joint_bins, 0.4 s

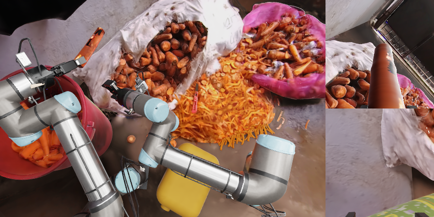R joints -16 -110 -77 -27 82 -73, 385 411 467, 35 76 -54, -41 -40 -82, 64. L joints 123 -101 90 -114 -153 -178, 434 481 621, 71 -60 -37, -21 -68 70, 42. Camera 128 146 1226, 25 3 -97, 10 -99 -1

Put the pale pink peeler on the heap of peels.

139 129 96 99 135 126 184 128 128 128 128 128 128 6
